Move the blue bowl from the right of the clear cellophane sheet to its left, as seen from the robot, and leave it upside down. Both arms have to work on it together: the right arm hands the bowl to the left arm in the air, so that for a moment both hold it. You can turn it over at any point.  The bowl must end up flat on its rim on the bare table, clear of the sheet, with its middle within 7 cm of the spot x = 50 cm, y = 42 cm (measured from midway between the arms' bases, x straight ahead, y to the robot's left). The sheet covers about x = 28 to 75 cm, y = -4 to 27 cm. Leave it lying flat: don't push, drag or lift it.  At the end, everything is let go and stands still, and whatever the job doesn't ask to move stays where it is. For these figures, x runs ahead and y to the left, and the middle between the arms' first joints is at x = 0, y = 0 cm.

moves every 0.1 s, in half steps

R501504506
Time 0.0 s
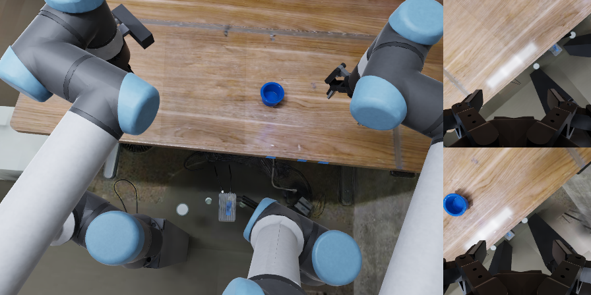C572 R573671328501600499568499427085 L448666340501600503568502427085

R498518522502504500500
R496538545504508500500
R490564571506514501500
R480592596510520501500
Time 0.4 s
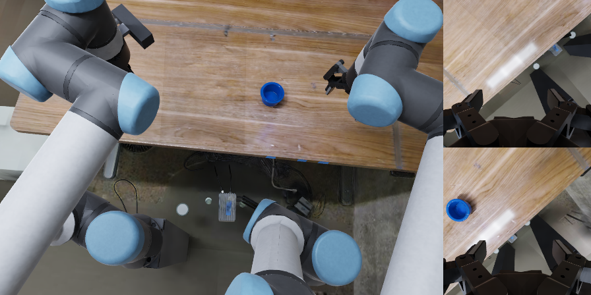C572 R573674333501600500566500425085 L448666340501600503568502427085

R468618613512524503500
R453640625512528505500
R437658626515530507500
R422672621515532509500
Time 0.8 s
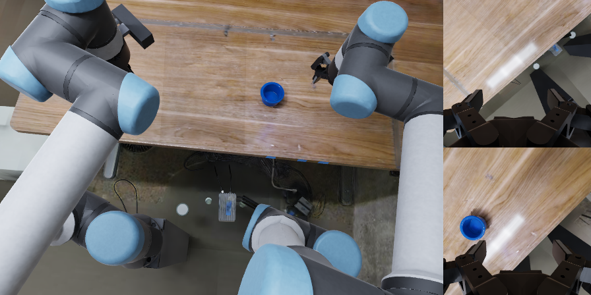C572 R570687346500600506558504419085 L448666340501600503568502427085

R407678608515534511500
R397678591513534511500
R392672572513532513500
R394658553511528513500
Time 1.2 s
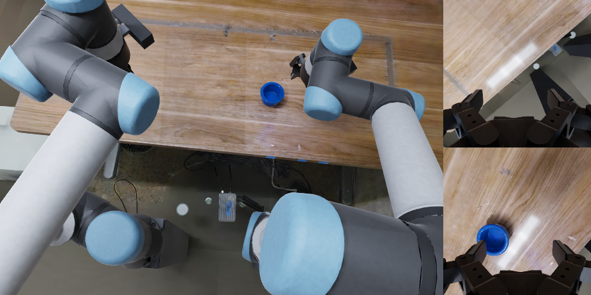C572 R558709361497599513545513411085 L448666340501600503568502427085

R401640537509524511500
R416616521507520511500
R435586510505516508500
R456558502503510506500
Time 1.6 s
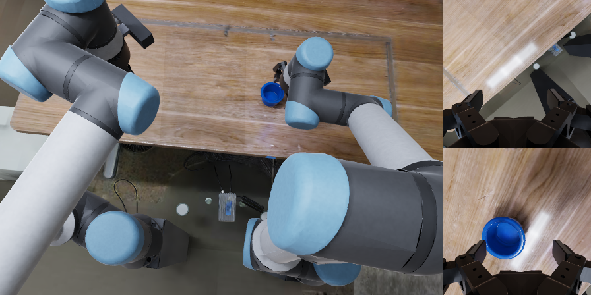C572 R548723365495598518536518408085 L448666340501600503568502427085

R474534498500506504500
R486520495
R492512495
R495510494
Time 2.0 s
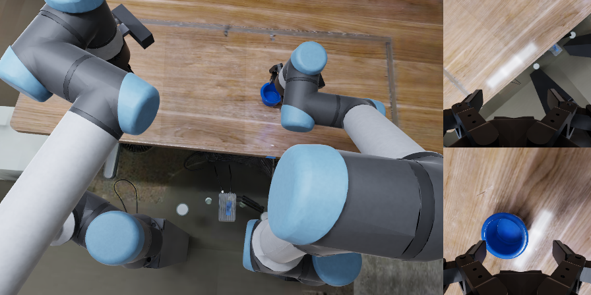C572 R546726365494598518534519408085 L448666340501600503568502427085

R495508494
R497508494
R497506494
R497506494
R497506494
R497506494
R497506494
R497506494
R497504494
R498504496
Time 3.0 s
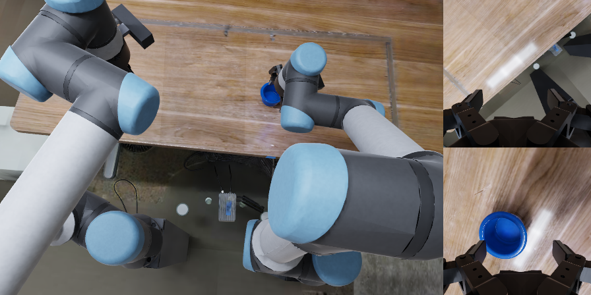C572 R545727364493598518534519408085 L448666340501600503568502427085

hold
hold
hold
hold
R500506502500500500460
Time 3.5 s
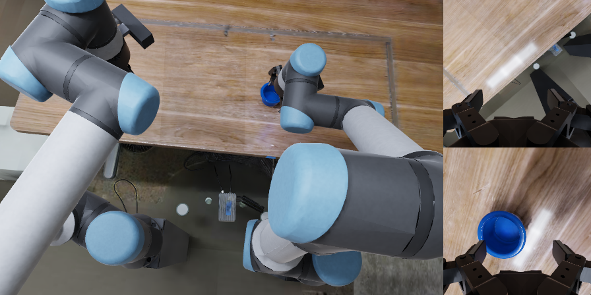C572 R545727364493598517534519408085 L448666340501600503568502427085

R502514502500500500460
R502518502500500500460
R502520502
R502522502500500500461
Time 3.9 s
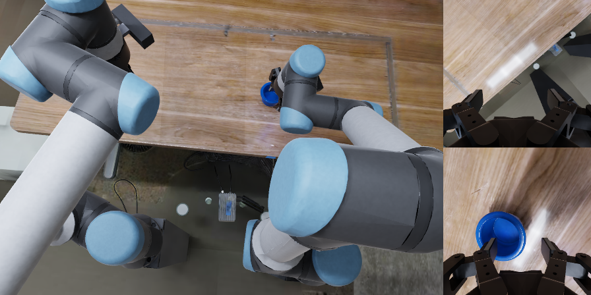C572 R545729364493598517534519408051 L448666340501600503568502427085

R502522502500500500475
R502520502500500500487
R502518502500500500487
R502516502
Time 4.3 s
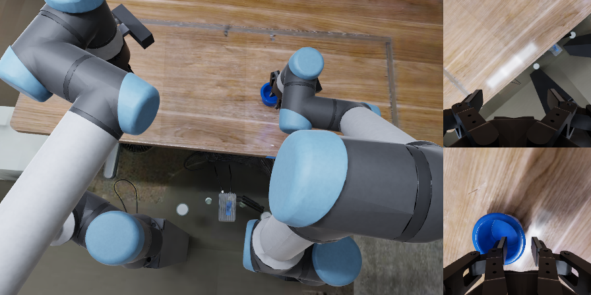C572 R545732364493598517534519408032 L448666340501600503568502427085

R502516500
R502514500
R502514500
R502512500
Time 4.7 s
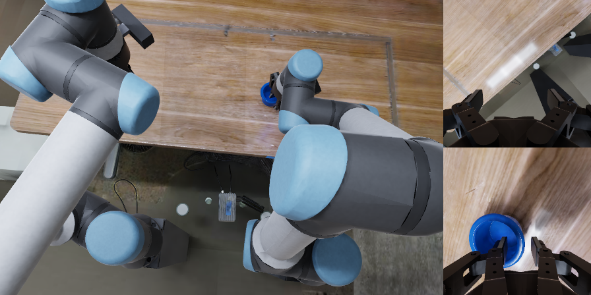C572 R545733364493598517534519408032 L448666340501600503568502427085

R502510502
R502508502
R502508502
R502508500
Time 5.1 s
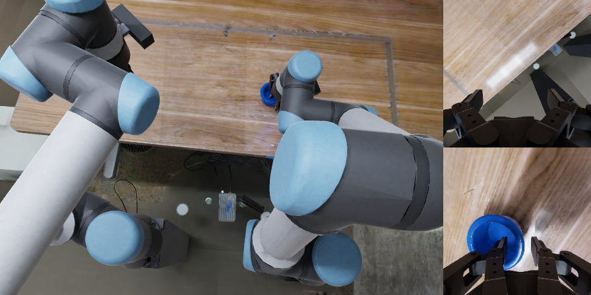C572 R545734364493598517534519408032 L448666340501600503568502427085

R502508500
R502508500
R502508500
R502508500
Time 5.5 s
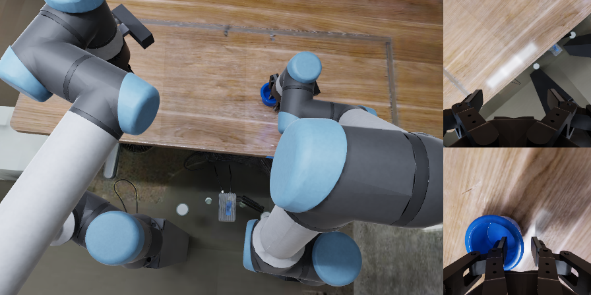C572 R545736364493598517534519408032 L448666340501600503568502427085

R502508502
R502508502
R502508502
R502506500
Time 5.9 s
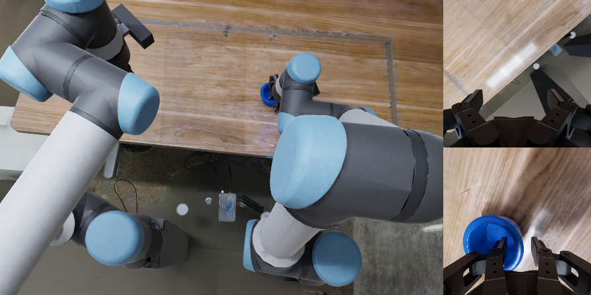C572 R545737364493598517534519408032 L448666340501600503568502427085

R502504500
hold
hold
hold
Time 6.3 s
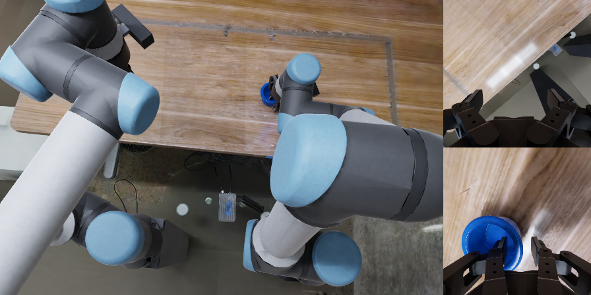C572 R545737364493598517534519408032 L448666340501600503568502427085

R502500502500500500468 L511500507499500492500
R502498502500500500468 L521498514499500484500
R502498502500500500468 L530498521500498476500
L534496525500498472500
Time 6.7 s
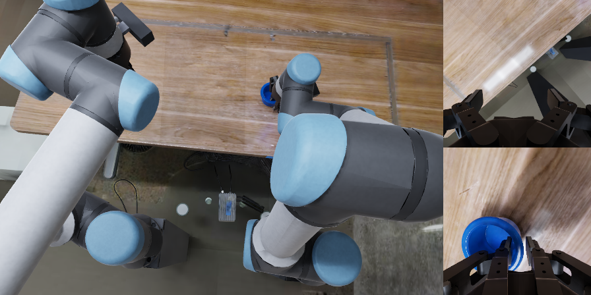C572 R545737364493598517534518408019 L449666341505600503568499427085

R502498502500500500481 L538494527499498468500
R500498502500500500490 L541492529499498464500
R500498502500500500491 L543492530499498462500
R500498502502500500491 L536492527501498468500
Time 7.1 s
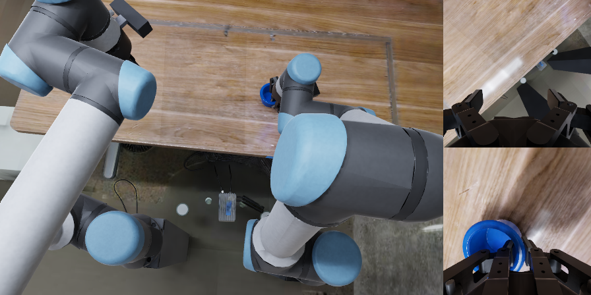C572 R545737364493598517534518408010 L455665344520598502568488428085

R500492502 L536490527501498466500
R500486502 L536490527501498464500
R500482500 L538492527499498462500
R500482500 L530494521499498470500
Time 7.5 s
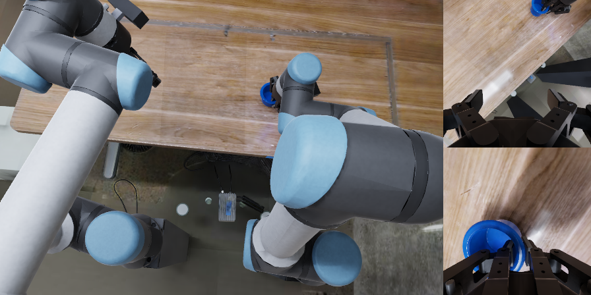C572 R545736364493598517534519408010 L459664347532595502566479428085

R500480500 L528494522499498468500
R500478502 L526494520499498468500
R500476502 L526492520499498468500
R500478502 L524494518499500470500
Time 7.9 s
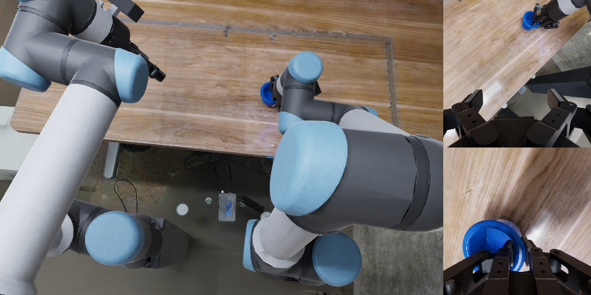C572 R545734364493598517534519408009 L463663350546589502563469429085

R500478502 L524492518499500470500
R500478502 L521492516499500470500
R500478504 L521492514499498470500
R500478504 L519492514500498472500
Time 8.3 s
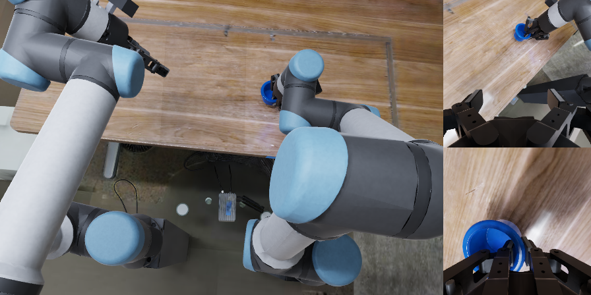C572 R545732364493598517534519408009 L465662352557582502559461429085

R500480504 L517494513500498474500
R500480504 L515494511500498476500
R500480502 L513494509498498478500
R500482502 L511494509498498478500
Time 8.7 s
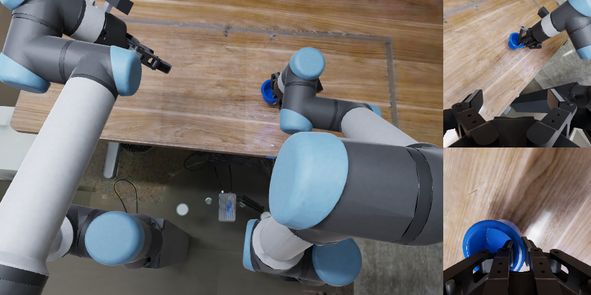C572 R546731364493598517534519408009 L467661353565576502555455429085

R500482502 L511494509498500480500
R500484504 L509496507498500480500
R500484504 L509496507500500482500
R500484504 L506496505501500484500
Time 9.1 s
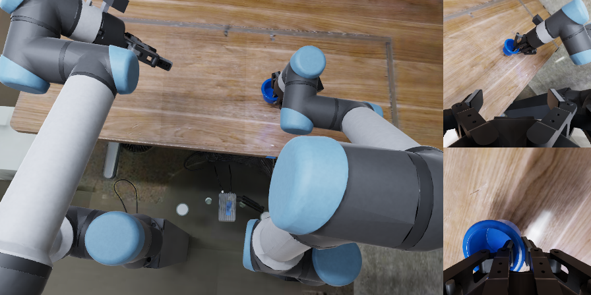C572 R546729364493598517534519408009 L469660354571570502551450430085

R500486504 L505498506501498488500
R500480502 L509492507500498476500
R500474502 L513488511499498462500
R500476502 L513488509499498466500
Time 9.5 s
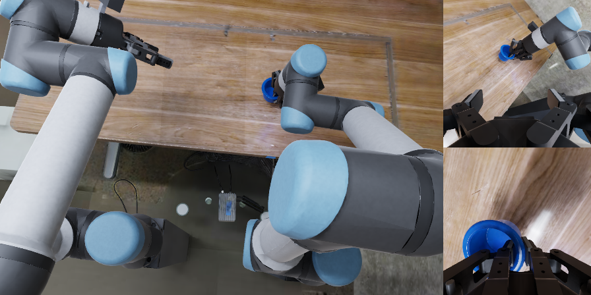C572 R546728364493598517534519408009 L470659355578563503546446430085

R500480502 L509490507498498474500
R500486504 L504494504499498484500
R500490504 L502498502499500492500
R498492504
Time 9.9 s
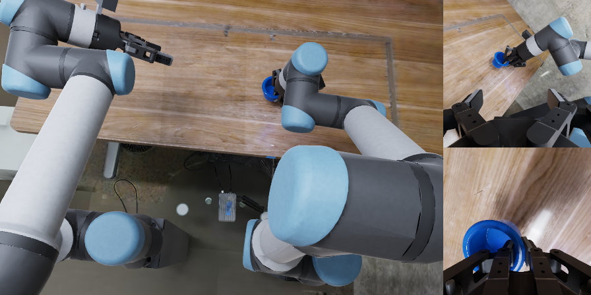C572 R546726364493598517534519408009 L471658355583556503542442431085

R498494502
R498496502
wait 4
R496500502
R484502503500498504491
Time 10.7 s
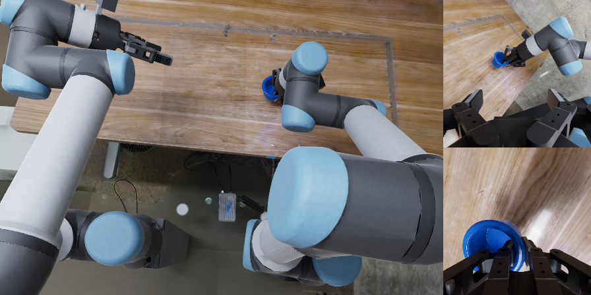C572 R545726364493598518534519408009 L471658355583556502541441430085

R468504505501496512491
R447508509502492520491
R425512511503488530491
R401514511503486538491
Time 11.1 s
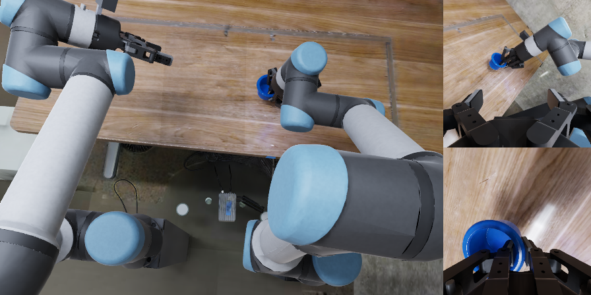C572 R541726365488598518534521409009 L471658355583556502541441431085

R380512510506482546491
R362508510507480554491
R346500507507478562491
R334492502508478568491
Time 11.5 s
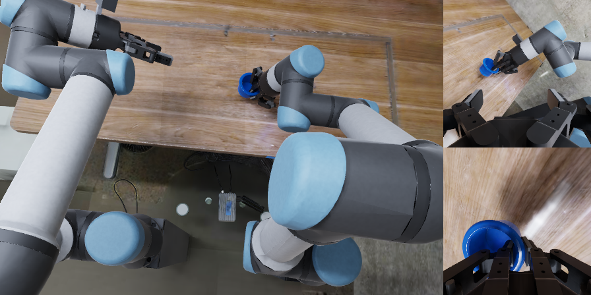C572 R524726367464591519536533412009 L471658355583556502541441431085

R325480497508476574491
R323466491509474578491
R322450485509474582491
R328434481509474586491
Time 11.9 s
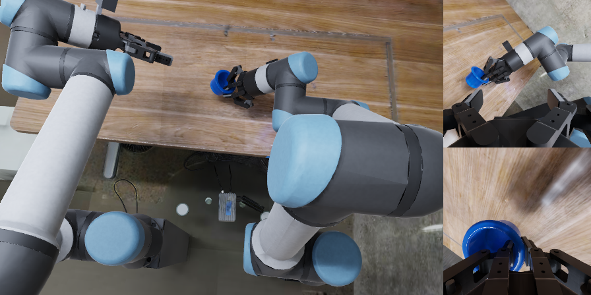C572 R503722367435574517532547418009 L471658355583556502541441431085

R337420474510474589491
R351406469510476591491
R366394463510476593491
R384384462510478593491
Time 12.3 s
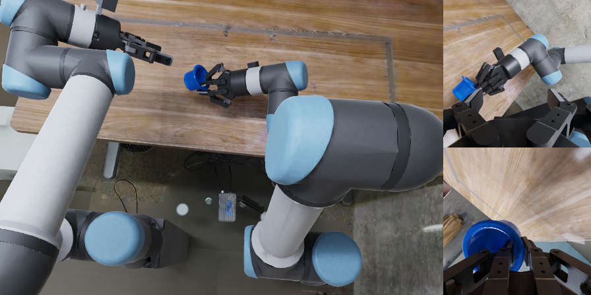C572 R484711364411544512520561423009 L471658355583556502541441431085

R406378458510480591491
R426374458508482592491
R448374456508484590491
R466376459507486586491
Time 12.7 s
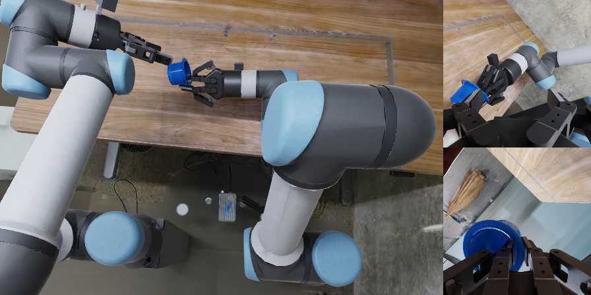C572 R473696359400507505501568427009 L471658355583556502541441431085

R484382459507488584491
R501390462505490578491
R515400465504490574491
R523412468504492568491
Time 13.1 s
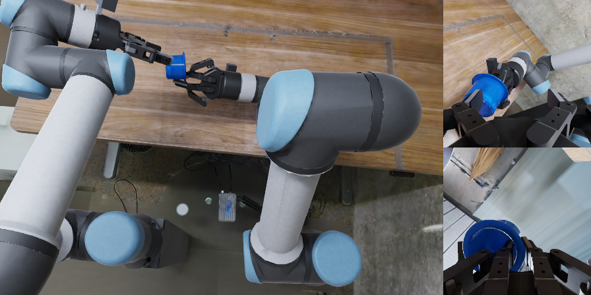C572 R472683355403477501483568428009 L471658355583556502541441431085

R530424473503494560491
R532436477501496554491
R532448481500496544491
R529462485499498536491
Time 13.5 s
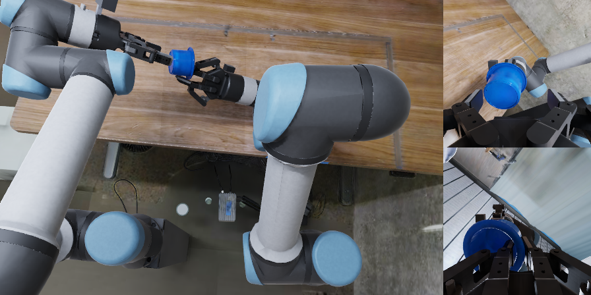C572 R476673352411454498469563429009 L471658355583556502541441431085

R521474488500498526491
R513486493499498516491
R508496495499500508491
R504500496
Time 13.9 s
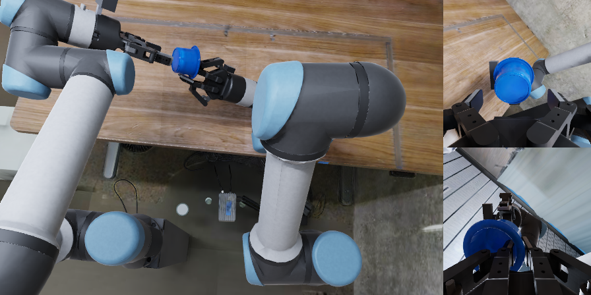C572 R478669351417445497463559428009 L471658355583556502541441431085

R502504498
R502504498
R502504498
R502504500
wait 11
R490492499
R480484498
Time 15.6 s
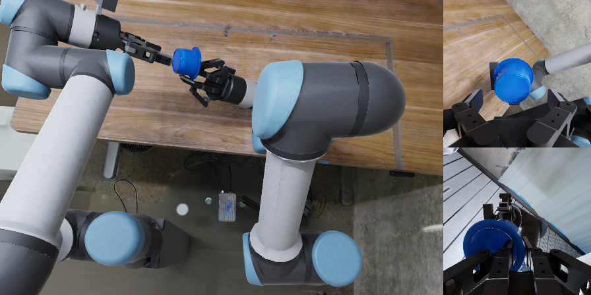C572 R478670351417444498463558428009 L471658355583556502541441431085

R471478494
R463472493
R465472493
R463468493
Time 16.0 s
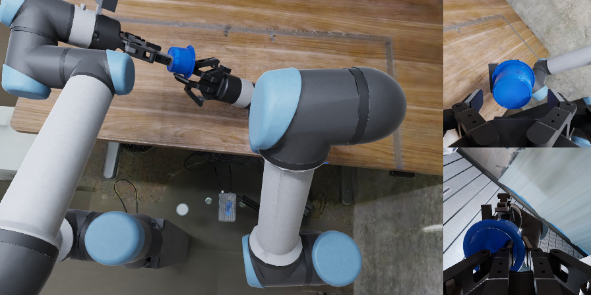C572 R475668351417444498463558428009 L471658355583556502541441431085

R463468495
R461466493
R459464493
R463466493
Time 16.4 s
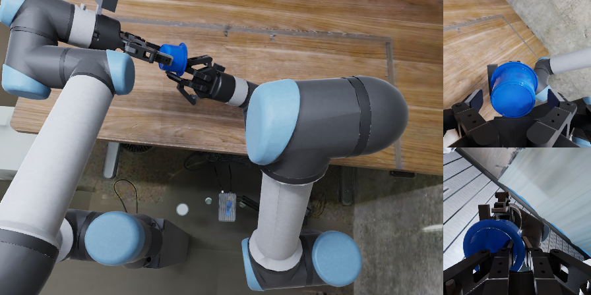C572 R470665350417444498463558428009 L471658355583556502541441431085

R471474494
R482480496
R488486497
R494490499
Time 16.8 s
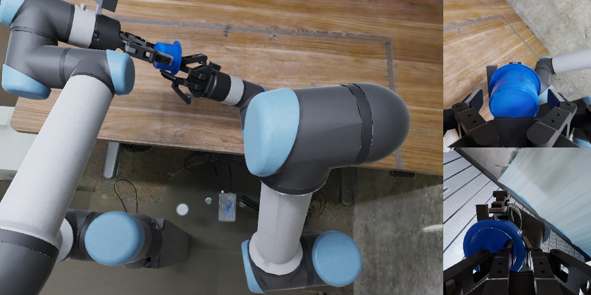C572 R468663350417445498463558428009 L471658355583556502541441431085

R496492498
R496492498
R498492498
R498492498
R498492498
R498494498
R498494498
R498494498
R498494500
R498494500
R498496500
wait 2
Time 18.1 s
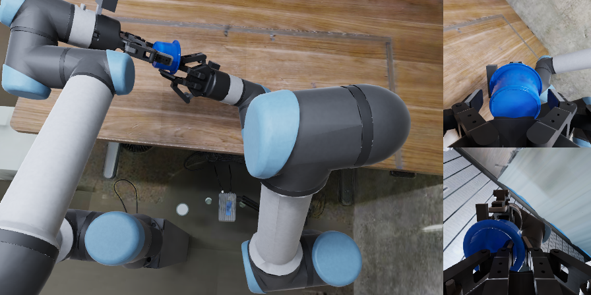C572 R467662350417444498463558428009 L471658355583556502541441431085

L500500500500500500460
L498500500500500500460
L500500500500500500460
hold
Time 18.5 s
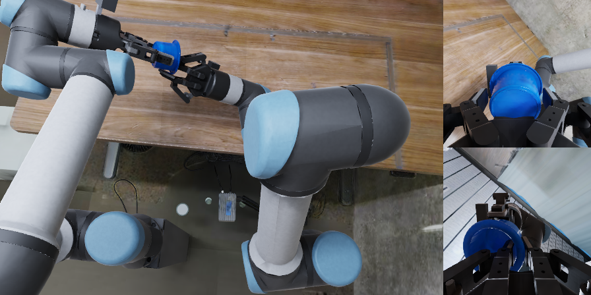C572 R467662350417444498463559428009 L471658355583556502541441431065

L500500500500500500460
L498500500500500500460
L498500500500500500460
L500500500500500500460
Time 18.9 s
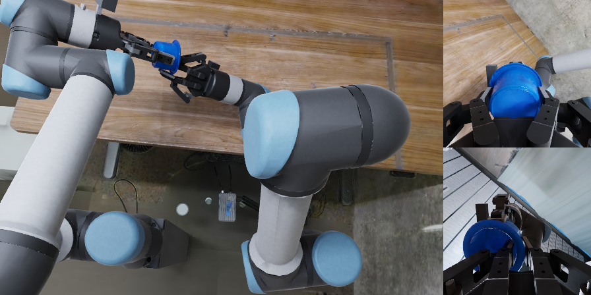C572 R467662350417444498463559428009 L471658355583556502541441430056

L500502500500500500460
L500502502
L500502502
L500502500
R500500498500500500540 L500502500
R500500498500500500540 L500502500
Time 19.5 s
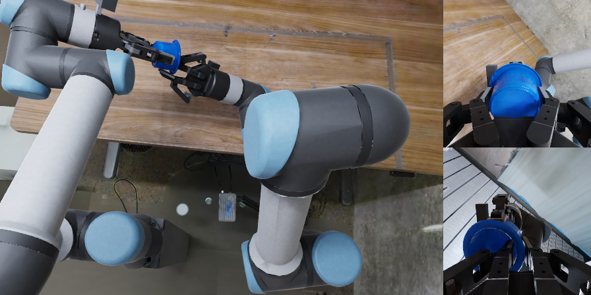C572 R467662350417444498463559428009 L471658355583556502541441430056

R500500498500500500540 L500502500
R500500498500500500540 L498502500
R500500500500500500529
R502502500500500500515
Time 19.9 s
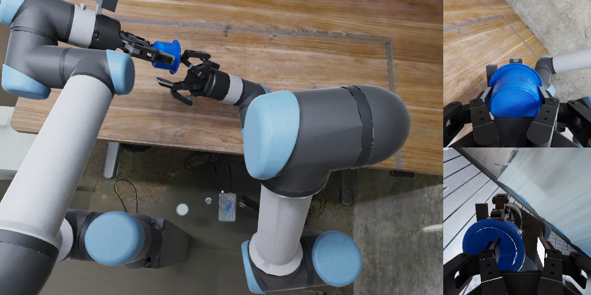C572 R467662350417444498463559428049 L471658355583556502541441430056

hold
hold
hold
L490494501
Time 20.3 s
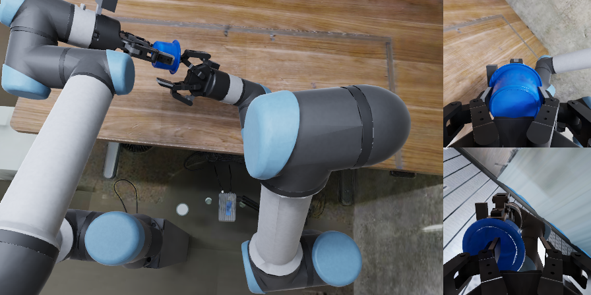C572 R467661349417444497463559428049 L471658355583556502541441430056

L480488500
L470480501
L464476499
L462472499
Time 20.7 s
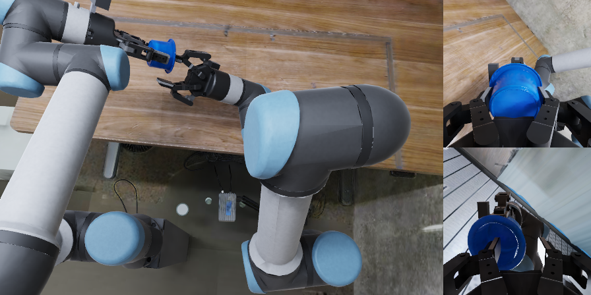C572 R468662350417444497463559428049 L468657355583556502541441431056

L468474499
L468472503
L468472505
L465468509
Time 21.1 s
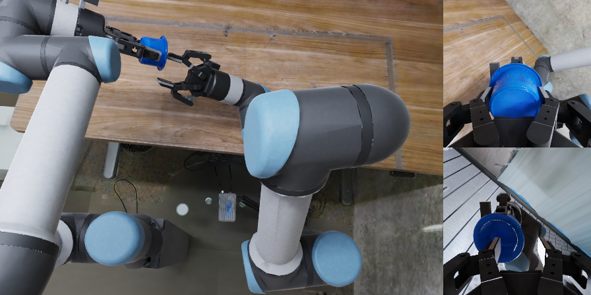C572 R468662350417444498463559428049 L464654355583556502541441431056

L463468509
L463468511
L467472511
L477480508
